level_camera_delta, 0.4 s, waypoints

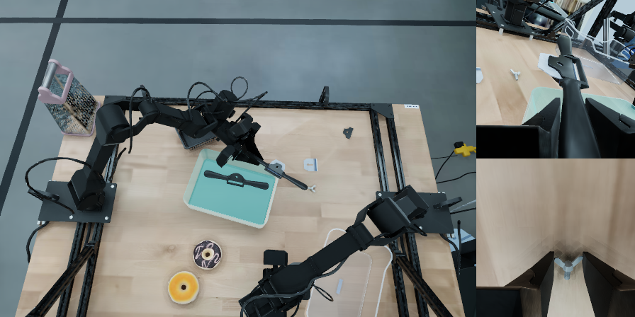R 93 1015 66, -7 100 6, -7 6 -100, 21. L 63 924 410, 75 20 -63, -52 -40 -75, 18. Camera 1029, 1 91 41, 100 -1 0

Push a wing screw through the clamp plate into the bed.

R504452525473541503493 L500500500500500500482
